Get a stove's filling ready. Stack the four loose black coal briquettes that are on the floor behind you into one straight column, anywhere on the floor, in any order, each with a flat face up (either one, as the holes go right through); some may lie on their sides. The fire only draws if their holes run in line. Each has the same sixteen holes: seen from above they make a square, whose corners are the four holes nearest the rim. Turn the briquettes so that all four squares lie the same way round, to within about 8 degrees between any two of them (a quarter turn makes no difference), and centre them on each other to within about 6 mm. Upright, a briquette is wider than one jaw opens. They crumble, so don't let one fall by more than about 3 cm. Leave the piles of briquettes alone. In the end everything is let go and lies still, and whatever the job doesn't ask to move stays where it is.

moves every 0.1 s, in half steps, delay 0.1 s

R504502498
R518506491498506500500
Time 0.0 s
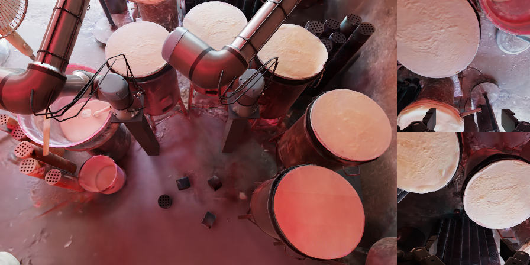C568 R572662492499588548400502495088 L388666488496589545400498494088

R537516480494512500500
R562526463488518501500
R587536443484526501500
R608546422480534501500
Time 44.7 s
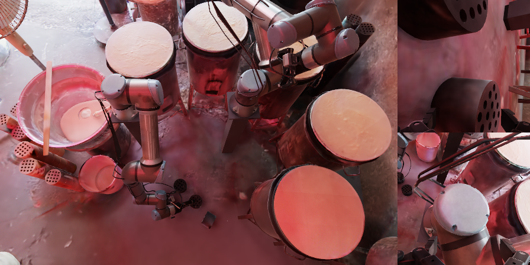C568 R578700397459587527492467594088 L488944288576557530553418521088

L481462491
L485460491
L488458493
L490458493
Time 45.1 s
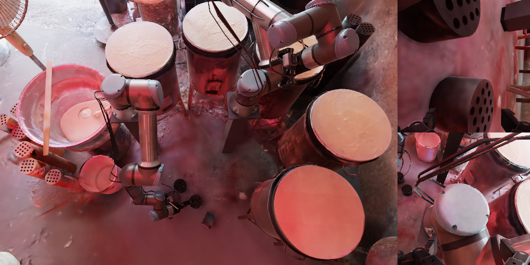C568 R578700397459587527492467594088 L486940287576557530553418521088

L490458493
L490456493
L490456493
L490456493
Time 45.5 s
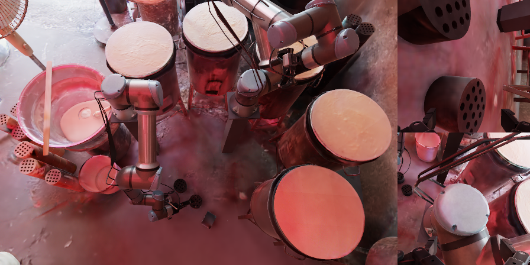C568 R578700397459587527492467594088 L485935287576557530553418521088

L492466494
L494476494
L496486494
L496492496
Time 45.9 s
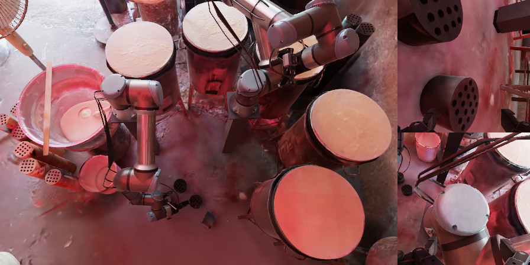C568 R578700397459587527492467594088 L484932287576557530553418521088

L498496496
L498498496
L498498496
hold
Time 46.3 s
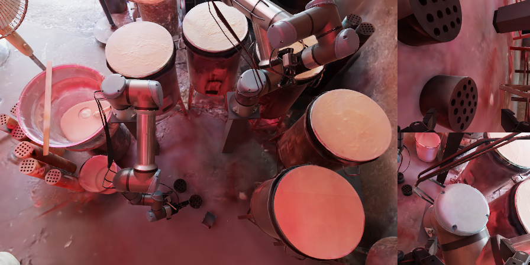C568 R578700397459587527492467594088 L484931286576557530553418521088

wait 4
R502500496
R507504482
R514512461498504500500
R522522433498508498500
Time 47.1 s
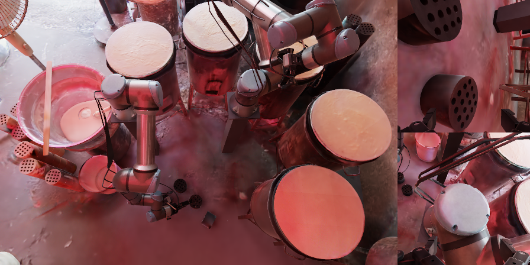C568 R578700396459587527492467594088 L484931286576557530553418521088

R527534404498514498500
R529548376498518498500
R528562350498522498500
R521578329496524498500
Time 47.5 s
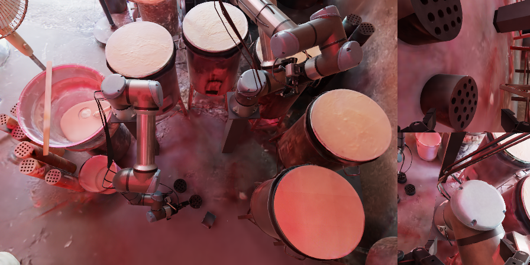C568 R582704384461588528497468595088 L484931286576557530553418521088

R508596311496526498500
R491614298496530498500
R473630293496532498500
R451648294496534498500
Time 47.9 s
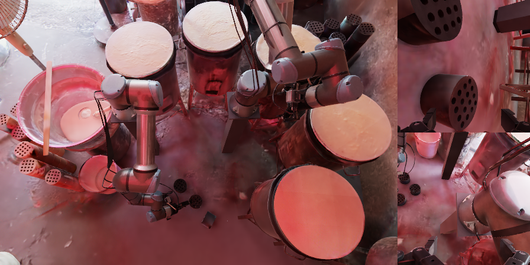C568 R583716361465588531508470595088 L484931286576557530553418521088

R454618344496526500500
R436628353496526500500
R418640362496528500500
R396660363496532500500
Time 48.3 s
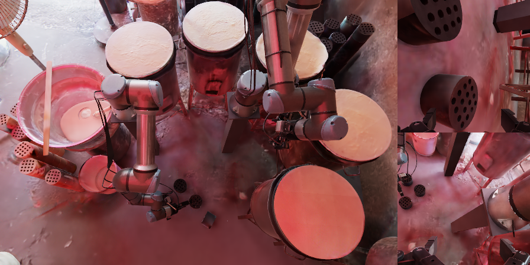C568 R577731340469589533519472594088 L484931286576557530553418521088

R377678370494534500500
R362690387494536500500
R390648422496528500500
R385648442496528500500
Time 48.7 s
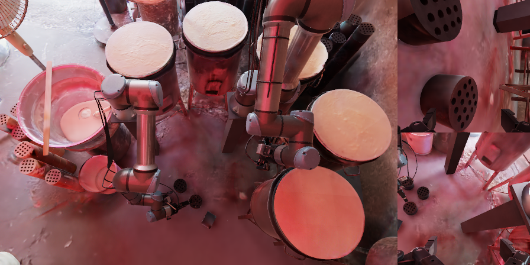C568 R562752325474590535533474591088 L484931286576557530553418521088

R382648460496528500500
R372656475496530502500
R369660489496530502500
R374656505496530502500
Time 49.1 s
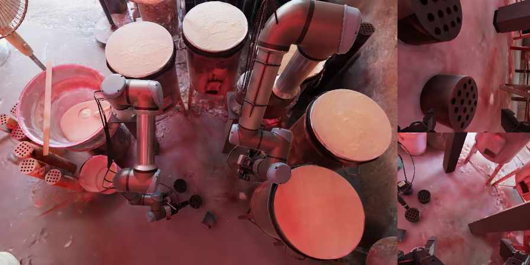C568 R548770320478590537543475587088 L484931286576557530553418521088

R385646518498528502500
R397630528498526502500
R414614533498522502500
R430594534498518502500
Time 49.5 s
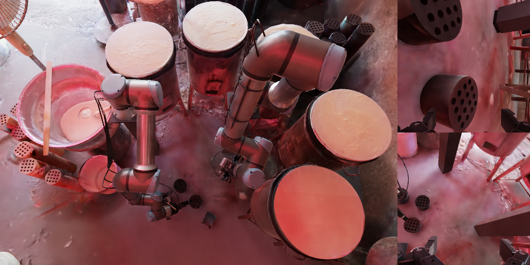C568 R534787321482591538553477581088 L484931286576557530553418521088

R446574531498516502500
R461554524500510500500
R475534515500508500500
R487520511
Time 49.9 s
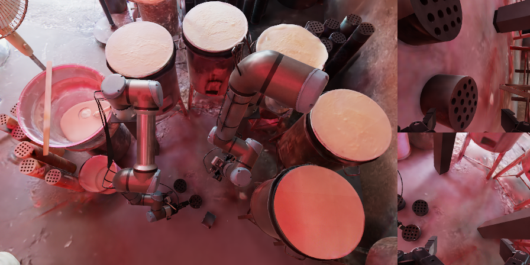C568 R528796325483591538558478578088 L484931286576557530553418521088

R492510506
R496504504
hold
hold
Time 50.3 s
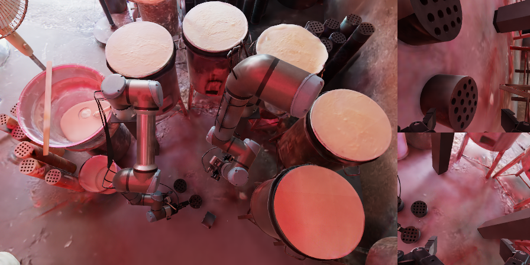C568 R527797325484591539559477578088 L484931286576557530553418521088

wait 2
R498504494500498500500
R493512478500494498500
R484526455498486494500
R472546425497478488500
R460568396495468484500
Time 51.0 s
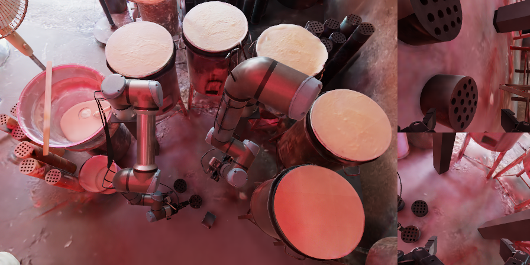C568 R526799322484591538556477579088 L484931286576557530553418521088

R451592368495460478500
R444618347495450476500
R439644329492442472500
R438670317492436470500
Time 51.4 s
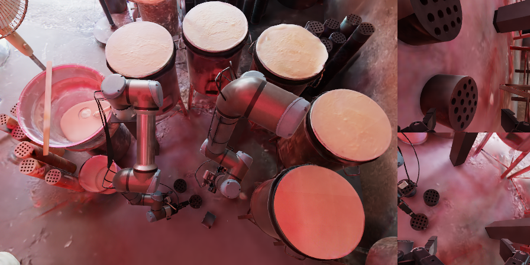C568 R521808309486593534542474587088 L484931286576557530553418521088

R452638358493448476500
R456658356493444476500
R458680354491440476500
R460712346489430473500
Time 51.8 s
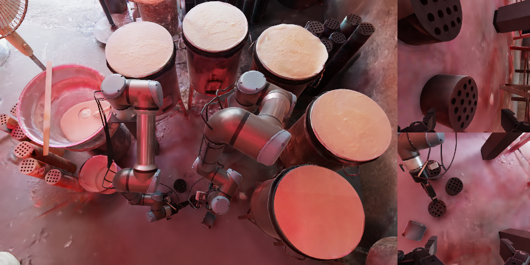C568 R513829288489595528514474595088 L484931286576557530553418521088

R469674377491442478500
R476694381491438478500
R482712389489434479500
R490742390487426479500
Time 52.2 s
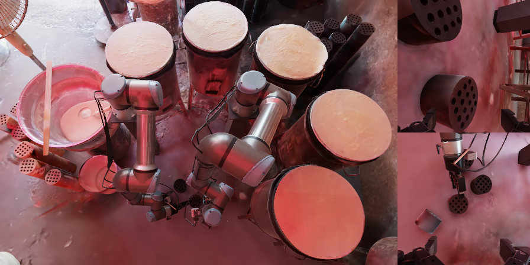C568 R509853273492597522486478596088 L484931286576557530553418521088

R495696416489440483500
R504706426487436483500
R511712437487434483500
R519728445485430483500
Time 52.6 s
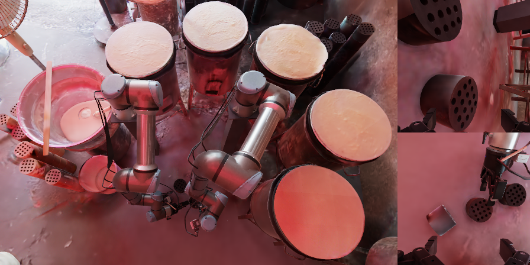C568 R508879262495599515458484590088 L484931286576557530553418521088

R528734456485428485500
R534728470483428487500
R539710484485432489500
R542686494485440491500
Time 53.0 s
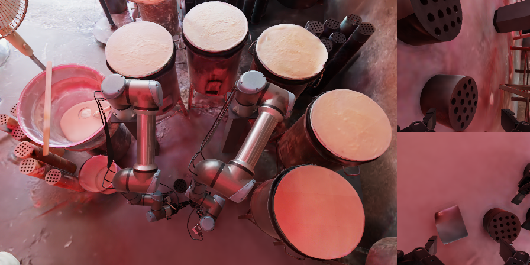C568 R511907257498600507433493574088 L484931286576557530553418521088

R540656500488448493500
R534624504490458495500
R526588505492470496500
R518556503496480496500
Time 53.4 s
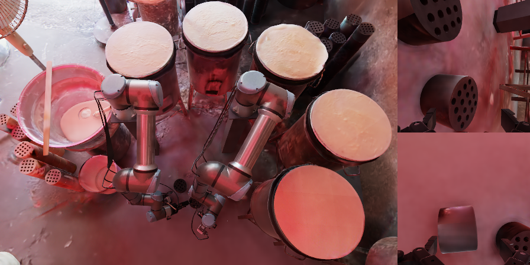C568 R515925258500600502419499559088 L484931286576557530553418521088

R512532499498490498500
R508516498
R504508498
R504502498
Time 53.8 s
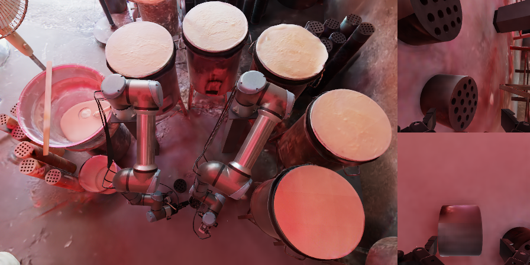C568 R516929258501600501417500555088 L484931286576557530553418521088

hold
hold
hold
hold
hold
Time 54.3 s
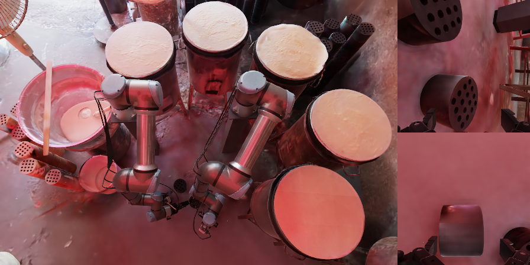C568 R517929258501600502416500555088 L484931286576557530553418521088

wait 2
R506506498498496500500
R512512495
R512512495498494500500
R512518497
R510522497
R510522499498496502500
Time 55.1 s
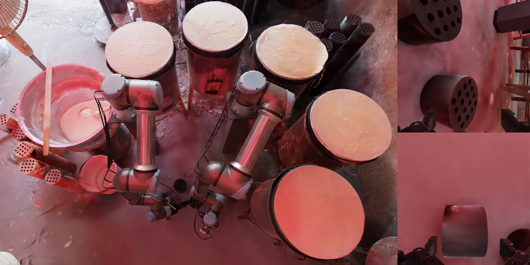C568 R518930257501600501415500553088 L484931286576557530553418521088

R508524500
R506524502
R502522500
R502520500
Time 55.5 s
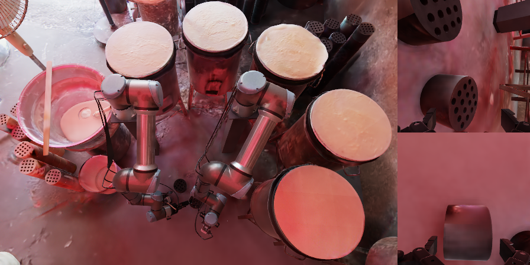C568 R519933257500600500415500552088 L484931286576557530553418521088

R500520502
R502518502
R500518502
R500516502
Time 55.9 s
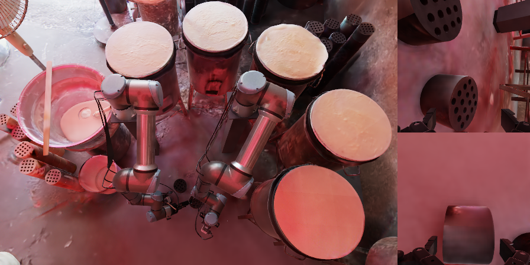C568 R519935257500600500415500552088 L484931286576557530553418521088

R500514502
R500512504
R500510504
R500510504
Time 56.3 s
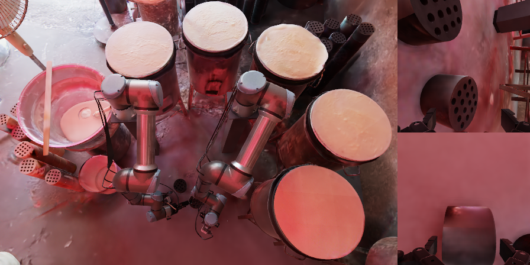C568 R519936257500600500415500552088 L484931286576557530553418521088

R500510502
R500510502
R500510502
R500510502
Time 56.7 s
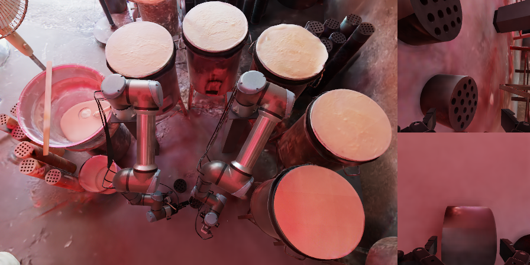C568 R519937257500600500415500552088 L484931286576557530553418521088

R500510502
R500510502
R500510504
R500512504
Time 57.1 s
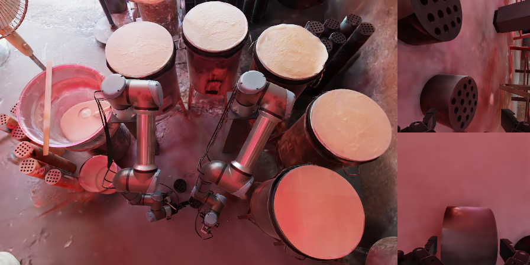C568 R519938257500600500415500552088 L484931286576557530553418521088

R500510504
R500508502
R500506502
R500504502
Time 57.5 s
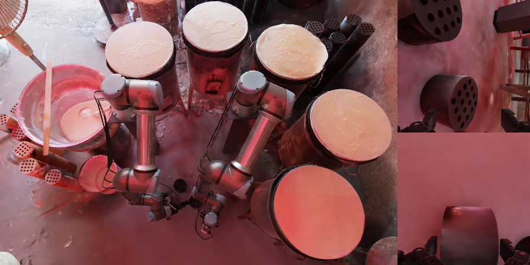C568 R519939257500600500415500552088 L484931286576557530553418521088

hold
hold
hold
R500500502500500500463
R500500502500500500463
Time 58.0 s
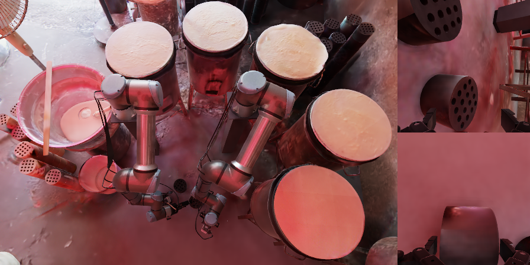C568 R519939257500600500415500552088 L484931286576557530553418521088

R500500500500500500463
R500498500
R500490500500500500477
R500482500500500500476
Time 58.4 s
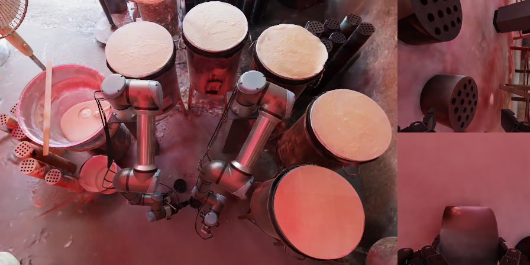C568 R519940257500600500415500552075 L484931286576557530553418521088

R500474500500500498476
R498466494
R496462492
R496460492
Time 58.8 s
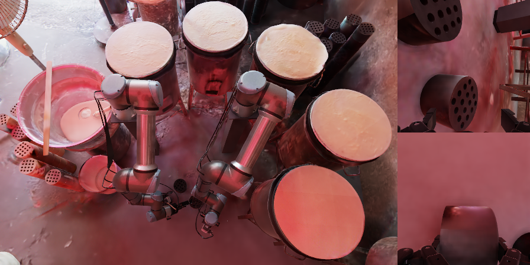C568 R520937258501600501415500552075 L484931286576557530553418521088

R496468492
R496476492
R496484492
R496490492
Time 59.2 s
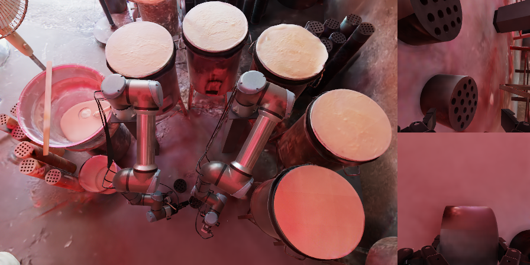C568 R520934258501600501415500552075 L484931286576557530553418521088

R496494494
R496496494
R498500498
R498502498
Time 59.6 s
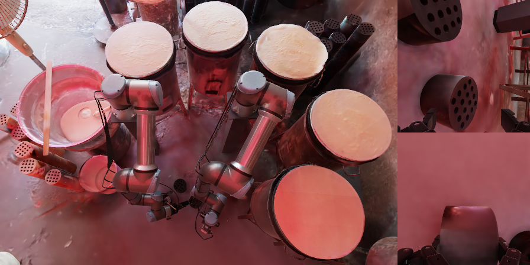C568 R520933257501600500415501552075 L484931286576557530553418521088

hold
hold
hold
R502504506
R504504506
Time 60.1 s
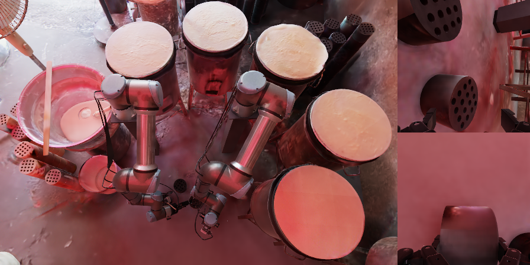C568 R519933256500600500415501552075 L484931286576557530553418521088

R502502506
R502500504
hold
hold
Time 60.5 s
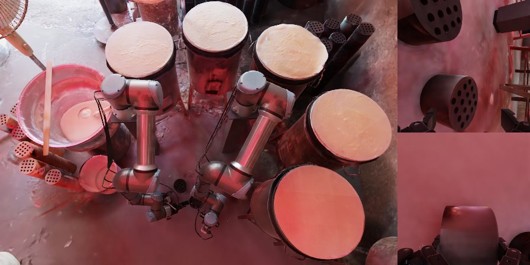C568 R519933257501600500415501552075 L484931286576557530553418521088

hold
hold
R498498496
R498498494
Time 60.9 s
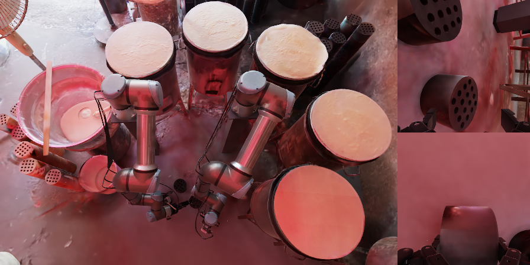C568 R519933257501600500415500552075 L484931286576557530553418521088

R498498494
R503490512506502504490
R513466557525510509490
R528430619547518517490
R542390676566524529490
R543360702572524536490
R535382662558518531490
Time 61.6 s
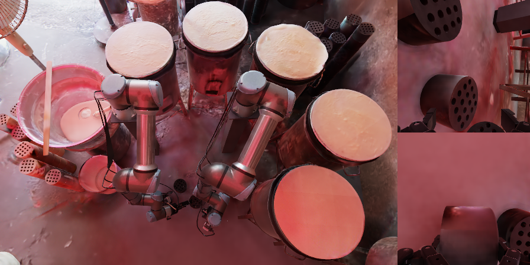C568 R523924272494598520420483557075 L484931286576557530553418521088

R525396635545512526490
R517430585529506516490
R511458553517504509490
R506478530510502505490
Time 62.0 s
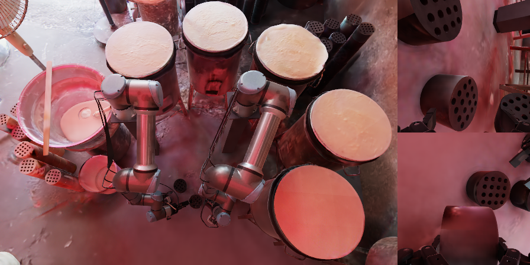C568 R525913285486592536425466556075 L484931286576557530553418521088

R505490516
R503496510
R502498508
R502500506
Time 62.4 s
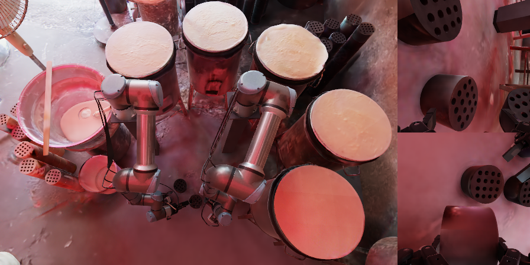C568 R526911288485591539426463556075 L484931286576557530553418521088

hold
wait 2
R489516517504504506490
R465550564517514521490
R435592628532526544490
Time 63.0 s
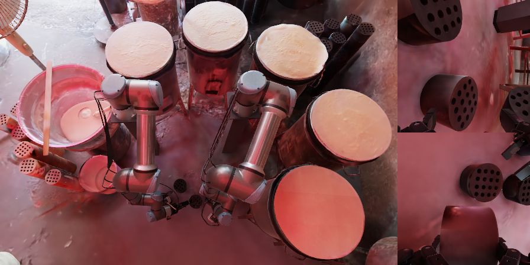C568 R525912289483590541427461556075 L484931286576557530553418521088

R410626691546536566490
R423606666539530558490
R422606688540528568490
R430592682538522568490
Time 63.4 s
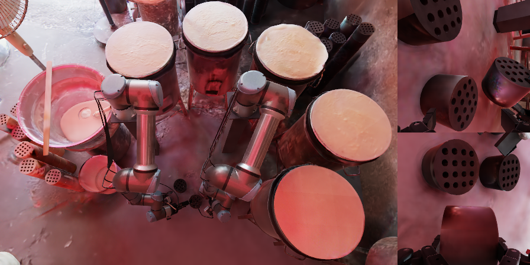C568 R516925309470576558447436556075 L484931286576557530553418521088

R443574659531516560490
R460552616522510545490
R476532573513504527490
R488518541507502514490
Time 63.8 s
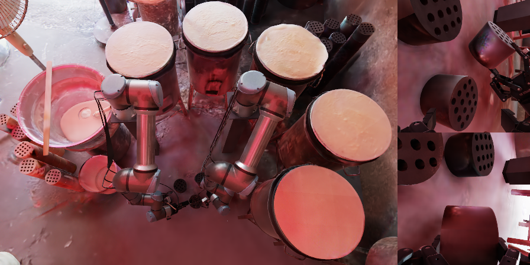C568 R509933326458560569467420550075 L484931286576557530553418521088

R493510520504500506490
R497504512
R498502506
R500502504
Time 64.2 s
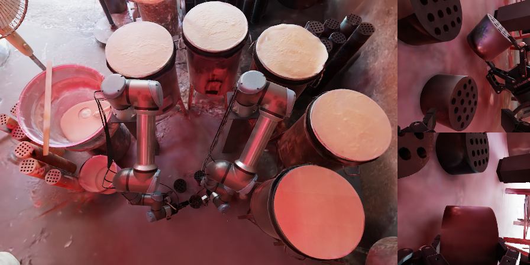C568 R508934328457557570469418548075 L484931286576557530553418521088

hold
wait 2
R500504498
R500506498
R500510500
